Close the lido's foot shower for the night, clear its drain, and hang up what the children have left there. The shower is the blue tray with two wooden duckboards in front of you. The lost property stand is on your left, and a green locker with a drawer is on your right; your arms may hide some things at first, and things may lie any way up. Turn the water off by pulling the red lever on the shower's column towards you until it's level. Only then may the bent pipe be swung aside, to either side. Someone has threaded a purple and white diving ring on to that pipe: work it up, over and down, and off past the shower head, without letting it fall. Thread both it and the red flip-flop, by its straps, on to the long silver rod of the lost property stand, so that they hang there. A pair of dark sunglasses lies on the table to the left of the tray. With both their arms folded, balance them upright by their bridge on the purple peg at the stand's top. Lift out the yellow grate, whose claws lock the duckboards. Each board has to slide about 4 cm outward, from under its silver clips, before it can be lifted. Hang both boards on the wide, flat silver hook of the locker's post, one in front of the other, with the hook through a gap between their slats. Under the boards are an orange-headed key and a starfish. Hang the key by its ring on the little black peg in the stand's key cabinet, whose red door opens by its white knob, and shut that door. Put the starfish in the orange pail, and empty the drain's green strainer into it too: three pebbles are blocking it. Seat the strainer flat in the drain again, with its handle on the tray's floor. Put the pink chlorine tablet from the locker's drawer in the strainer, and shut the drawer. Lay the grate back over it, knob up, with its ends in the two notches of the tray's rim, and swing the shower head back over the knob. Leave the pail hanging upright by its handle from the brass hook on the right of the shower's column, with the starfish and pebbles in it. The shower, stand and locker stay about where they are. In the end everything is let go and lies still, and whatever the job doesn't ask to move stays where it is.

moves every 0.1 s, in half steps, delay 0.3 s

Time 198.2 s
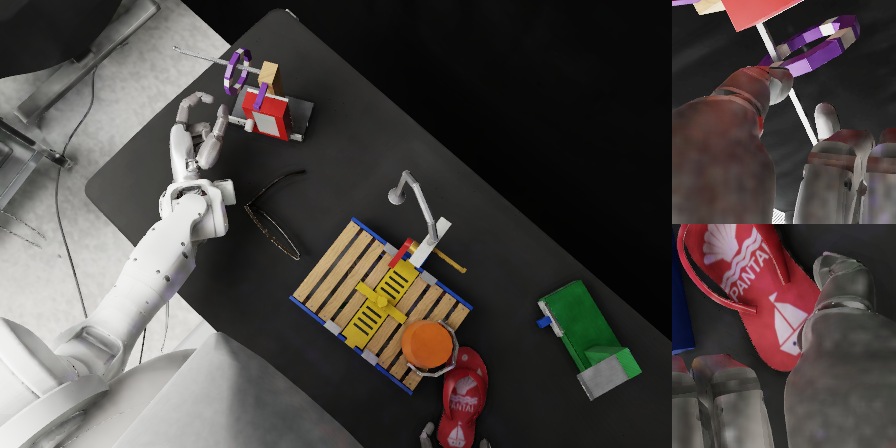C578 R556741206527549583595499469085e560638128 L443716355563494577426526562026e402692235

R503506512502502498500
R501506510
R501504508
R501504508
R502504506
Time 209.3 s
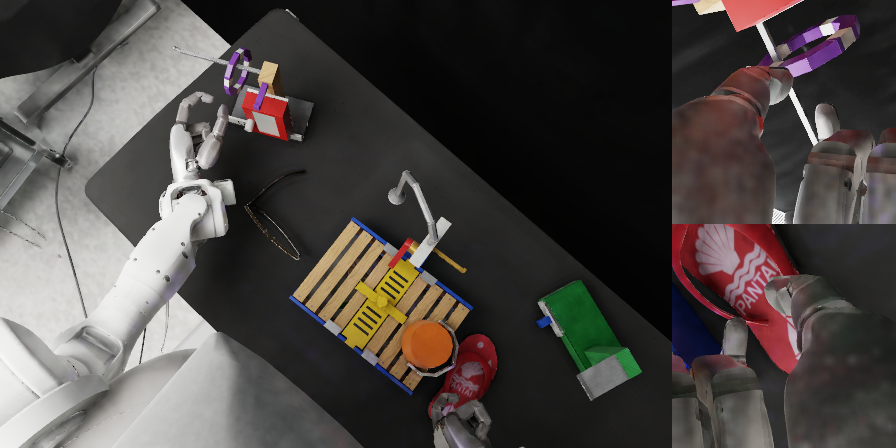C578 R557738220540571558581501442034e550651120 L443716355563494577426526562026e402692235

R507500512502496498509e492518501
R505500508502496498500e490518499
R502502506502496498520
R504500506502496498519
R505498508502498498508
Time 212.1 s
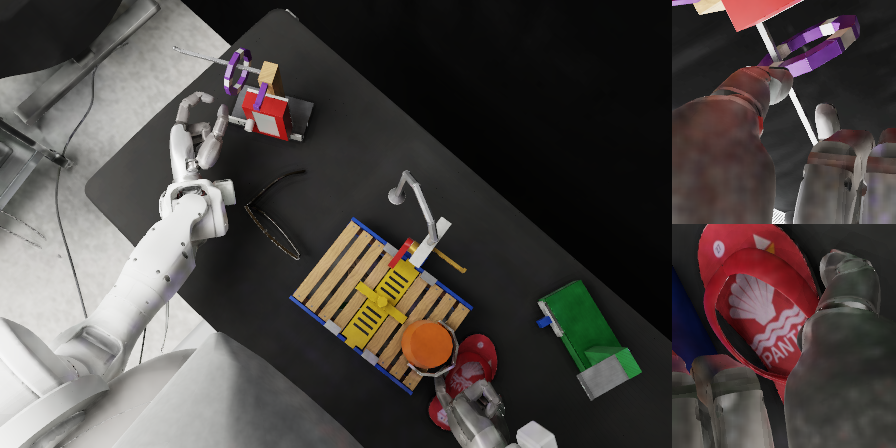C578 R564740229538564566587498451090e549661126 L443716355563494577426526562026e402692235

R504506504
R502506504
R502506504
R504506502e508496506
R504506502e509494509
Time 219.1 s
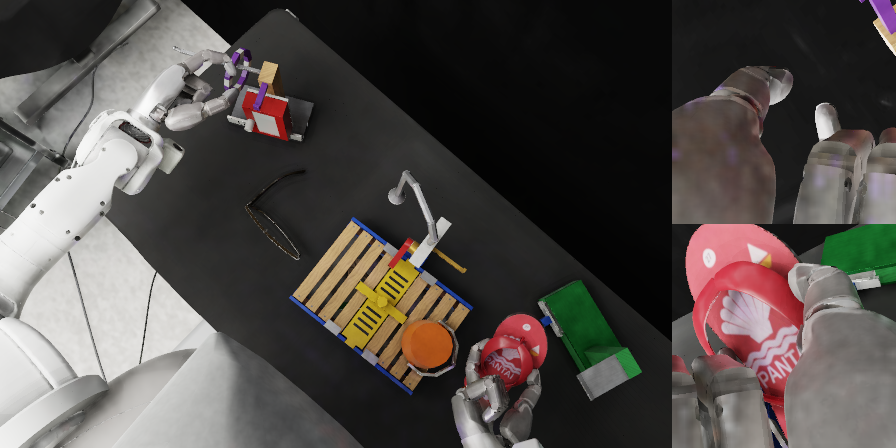C578 R570705240563502578575471441059e551650120 L458685349598517512487504599026e370672252

R496486508507502488490 L521496483502508504500
R496486508507502490490 L521494483502510504500e493488514
R496490506506500492490 L517498487502508504500e493488514
R496492504504500492490 L517498487502506502506
R496490504504502492490 L521498483500506502506
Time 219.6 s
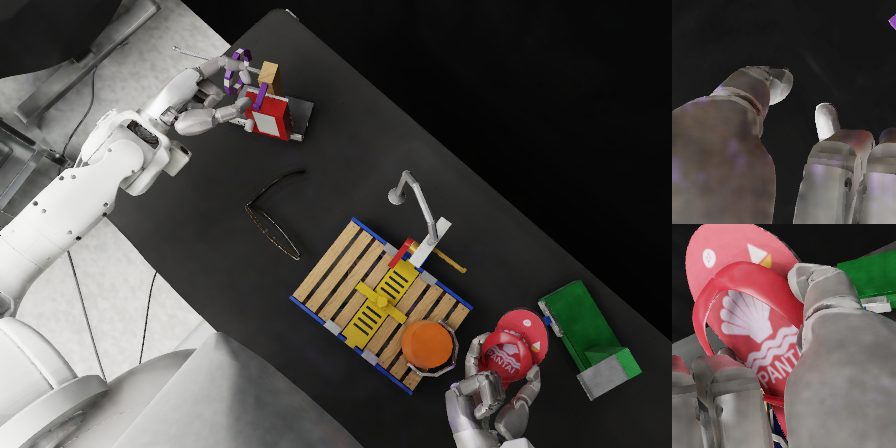C578 R569701242564492577571468437059e551651121 L464684344598521503496503600026e370670254

R494490506506502492490 L523498483502508504500
R494490506506500492490 L521498483502508504500
R496490504504500492490 L521496483502508502500
R496490504504502492490 L523498483502508502500
R494490506506502492490 L523498483502508504500
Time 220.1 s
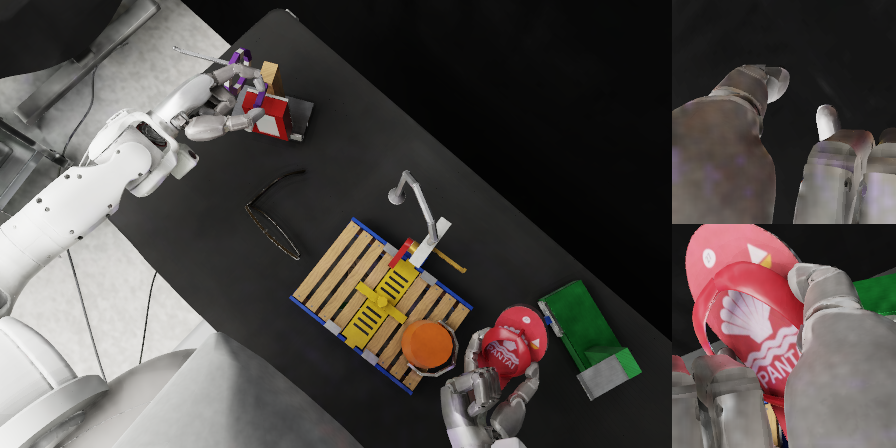C578 R567699243563483576568466435059e550653121 L469683340597523497503502600031e369669256

R494490504506502492490 L519498485500506504500
R494492504504502492490 L519498485502506502500
R492492503504500492490 L521498485502508502500
R492490503507500490490 L523496485502508504500
R494490504507502490490 L523496483502508504500
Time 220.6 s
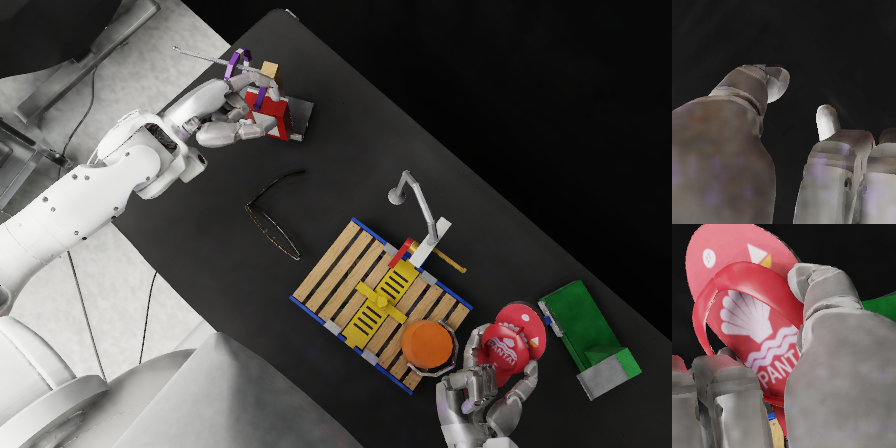C578 R566696244563475574565464433059e549655122 L475683336596526491509501600031e369668259

R494492504504502492490 L521496483502508502500
R492492503504502492490 L521496485502508502500
R492490503507502490490 L523496485502508504500e501490518
R494492504504500492490 L517496487502506504500e499490516
R494492504504500494490 L517494489502506502500
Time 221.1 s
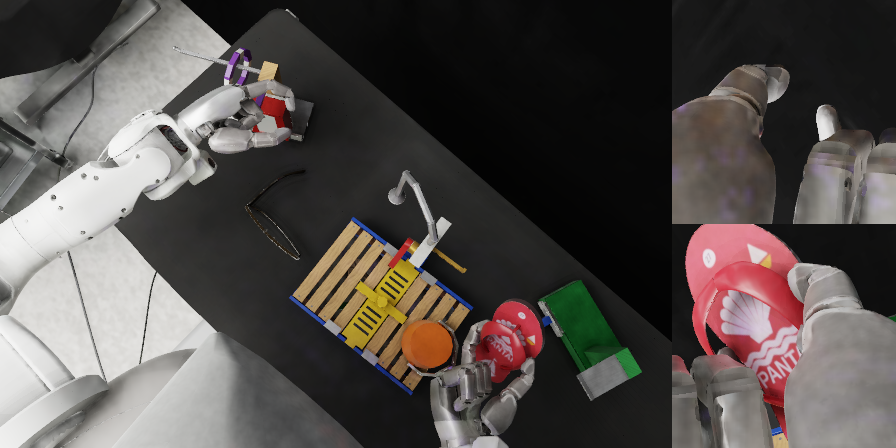C578 R564693245561466571561462430059e549657123 L481682332595528484517500599031e370667262

R490492503504502492490 L521496485502508504500
R488492503505502490490 L523494485504508504500
R490490503507502490490 L523494485504508504500
R490490501507502490490 L523494485502508504500
R490492503504500492490 L521494485502508504500
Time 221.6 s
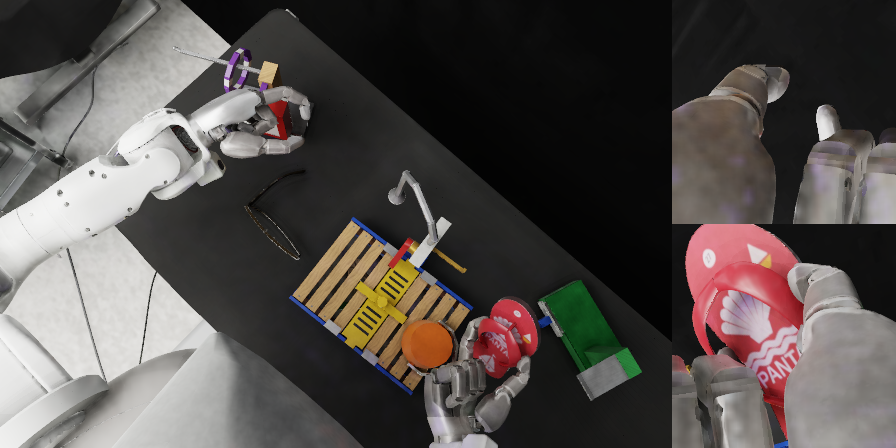C578 R562691246559458569557461428059e548659123 L486681328592532478524498597031e371666265

R490492503504500492490 L521494485504510502500
R494494502504502494490 L515496491502506502500
R492494501504502494490 L514494493502506502500
R486490503505500490490 L521492489502508504500
R484490503505500490490 L523490487504508504500
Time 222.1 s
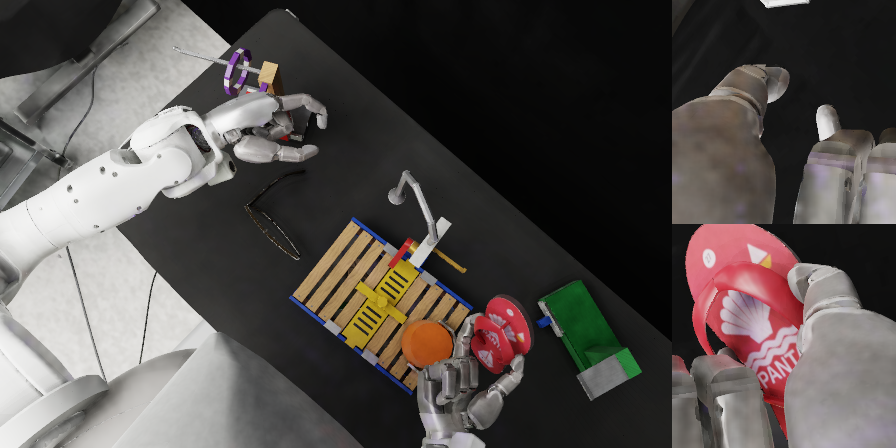C578 R559689247556451566553460425059e547661124 L491679324589535472531497595031e373666269

R484490503505502490490 L521492487504510504500
R484490503505502490490 L521492487504510504500
R484492503505502490490 L523490487504510504500
R486492503505500490490 L521490487504508504500
R484492505505500490490 L519490487504508504500
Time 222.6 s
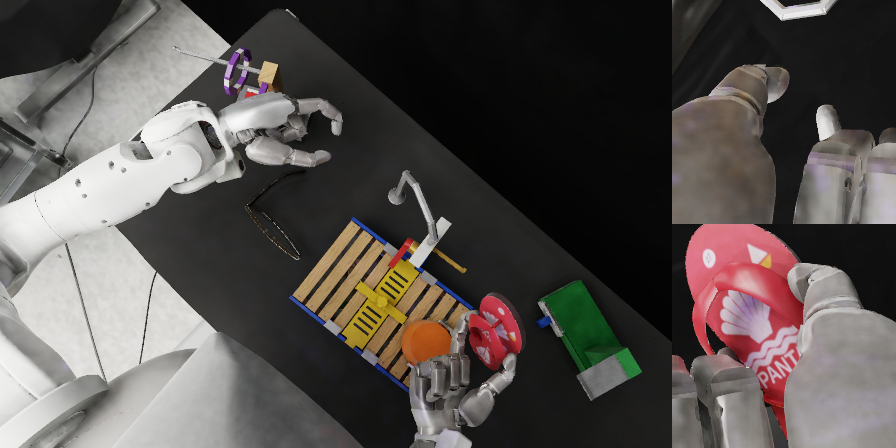C578 R555686248552443564549458423059e546664126 L497678320585539466539496592031e376666273

R482492505505502490490 L521492485504508504500
R480490503505502490490 L521490485504508504500
R480490503505500490490 L521490485504510504500e511490521
R480490503505500490490 L521490485504508502500e511490521
R482492503505502488490 L519488485504508502500
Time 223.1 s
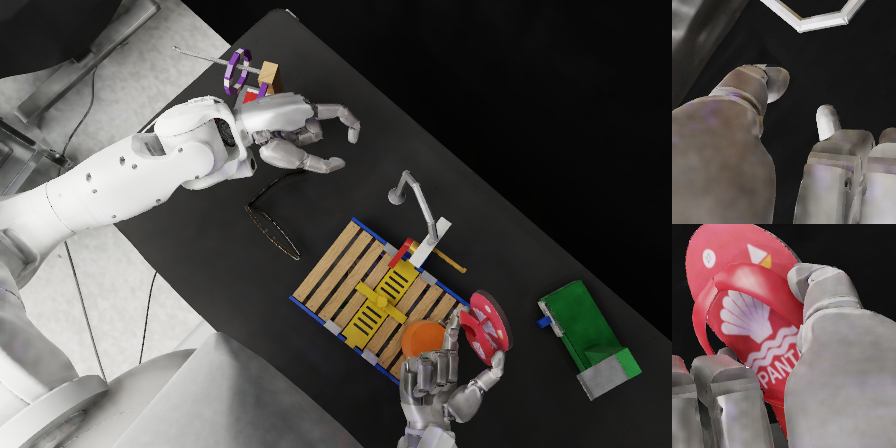C578 R551684249547436561544457421059e544667127 L503675316580544460546495588031e380665277

R482492503505502490490 L517490485504508504500
R490496503 L517490485504508504500
L519490483504508504500
L519490483504506504500
L517492481504506504500
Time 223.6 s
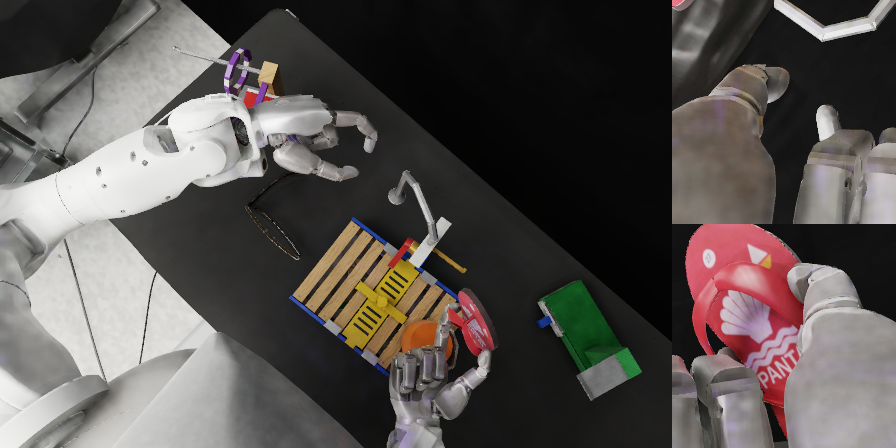C578 R546682250542430558540456419059e543669128 L508673312575548455554494584031e383664281

L517492481504508504500
L517490481504508502500
L517490481504508502500
L511494489502504502500
L511494489502504502500
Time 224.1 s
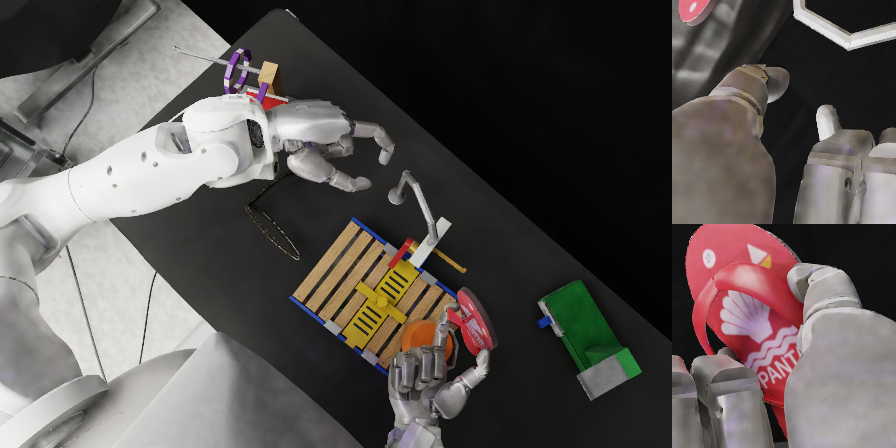C578 R546682250542430558540456419059e543670129 L513670307570552452560493580031e387665283

L515494481504506504500
L517490479504506504500
L515490479504506504500
L515492479504506502500
L515492479504508502500
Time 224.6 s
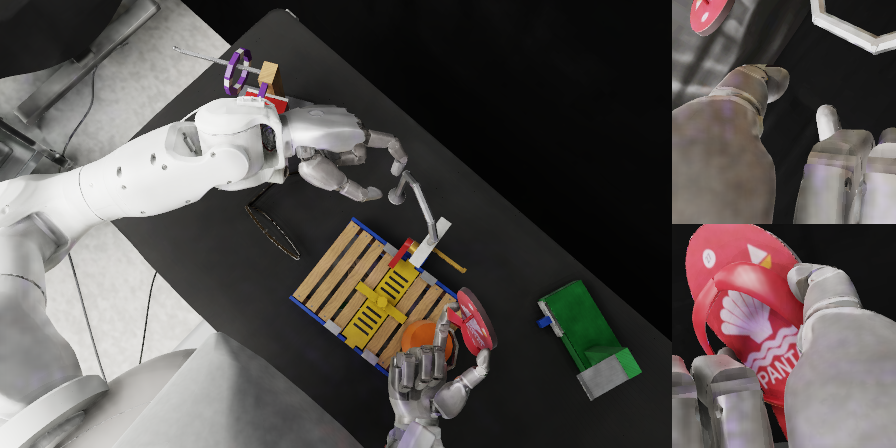C578 R546682250542430558540456419059e543670129 L517669302566555449564494576031e391666285

L515490479504508504500e517494513
L513492485504504504500
L511492485504504502500
L513492479504506502500
L515492479504506504500
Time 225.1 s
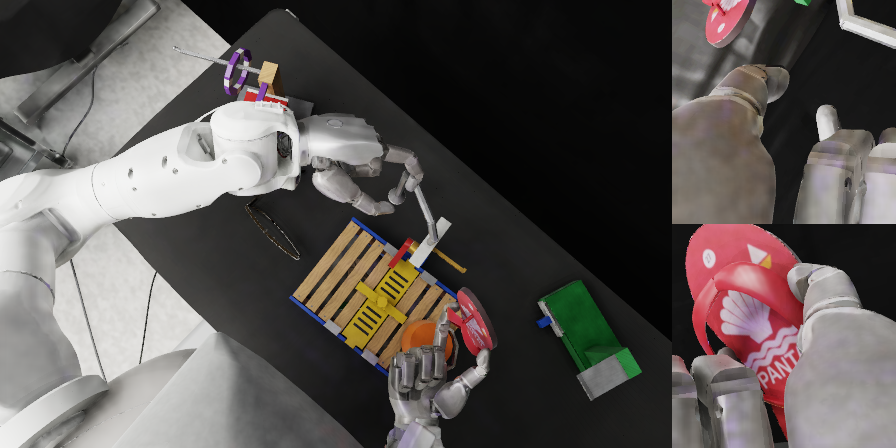C578 R546682250542430558540456419059e543670129 L521667297561559447569493572031e396666287

L515492479504506504500
L515492477504506502500
L513492477504506502500
L513492479504506504500
L513492481502506504500
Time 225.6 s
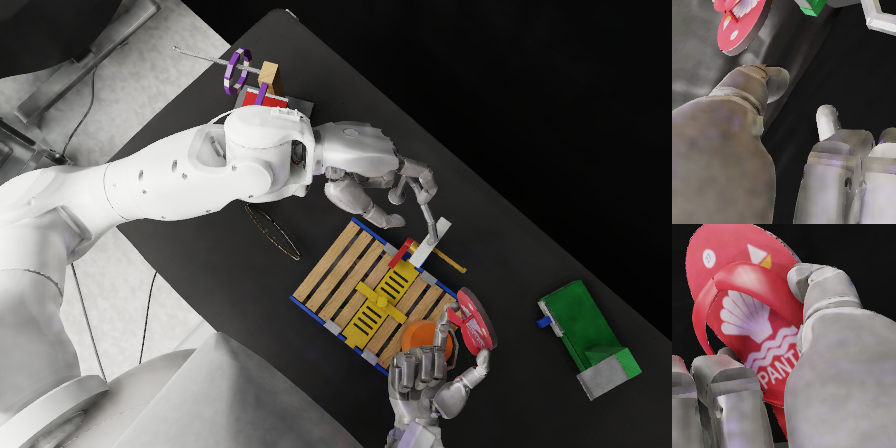C578 R546682250542430558540456419059e543670129 L525665291556563446573493568031e400666289

L513490479502506502500
L513492479504504502500
L513492479504504502500
L515492477504506504500
L515492477504506504500e521490511
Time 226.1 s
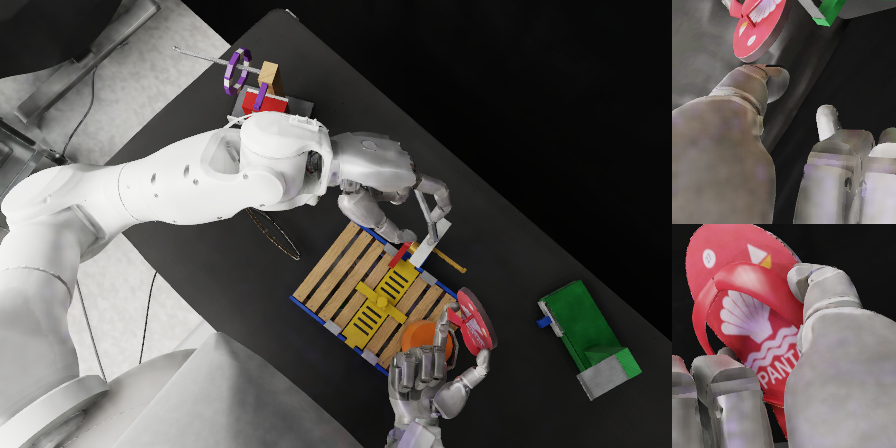C578 R546682250542430558540456419059e543670129 L528663285551566445577494564031e406667290

L513490479504506502500e519490511
L513490481504506502500
L513492479504506502500
L507496488
L507496490502502502500
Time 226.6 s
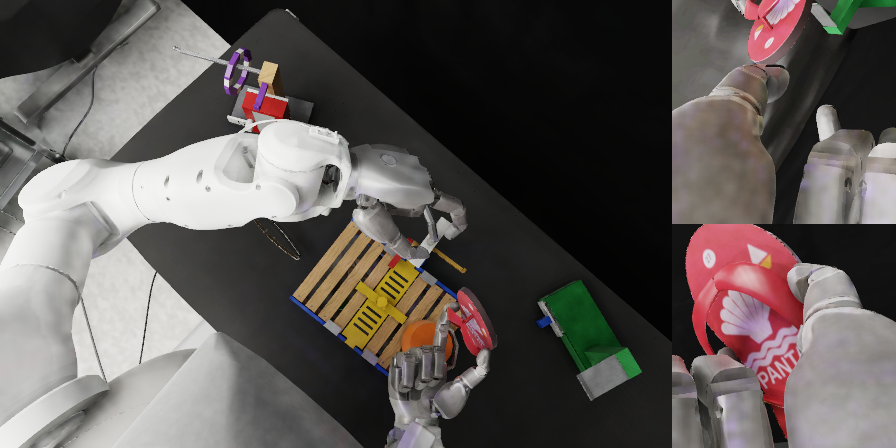C578 R546682250542430558540456419059e543670129 L532661279546569444580494559031e411666292

L509496485502504504500
L511494483
L509494487502504502500
L507494488
L507496488502502502500
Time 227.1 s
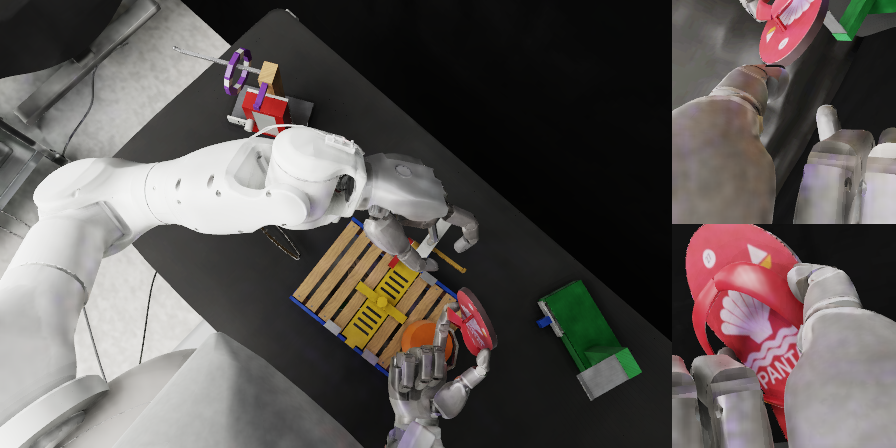C578 R546682250542430558540456419059e543670129 L534659275543571444582495557031e416666292

L507498488502504502500
L507496490
L506496492
L504498492502502502500e506490506
L504498492e505488508
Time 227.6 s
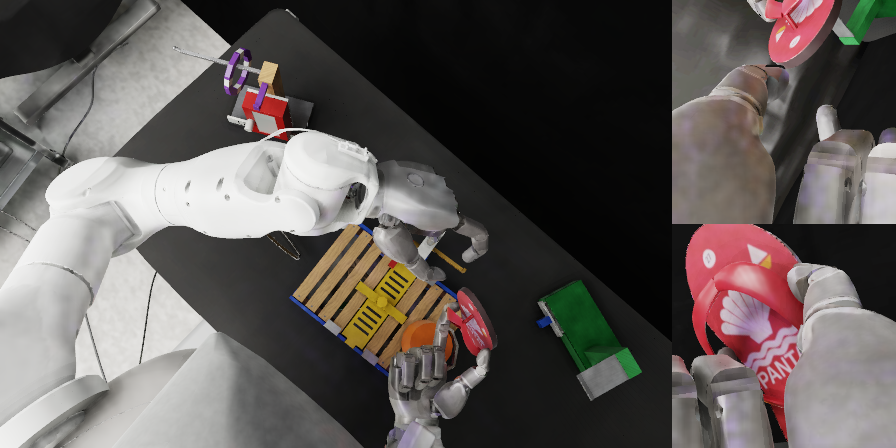C578 R546682250542430558540456419059e543670129 L536658272540573444584495554031e419665293

L504496496
L502498494502502500500
L504498494
L504496494
L504498494502502502500
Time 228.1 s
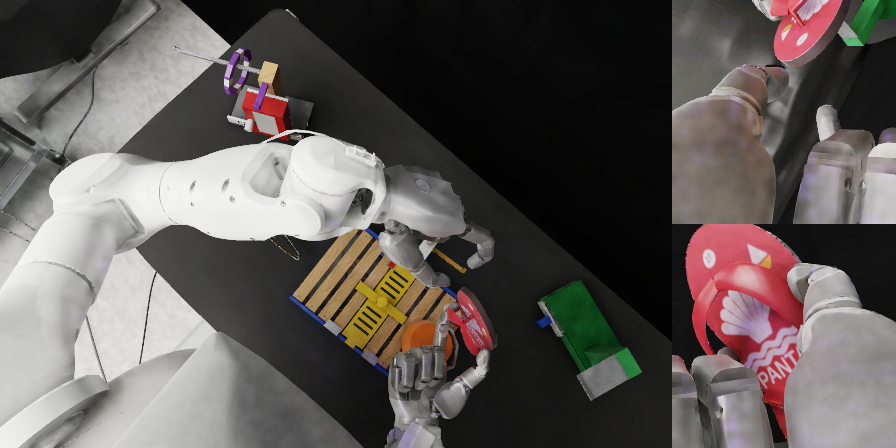C578 R546682250542430558540456419059e543670129 L537658270538574444585495553031e421664293

L504498494
L504498494
L503498492500502500500
L503498492e503488508
L502498496e501486508
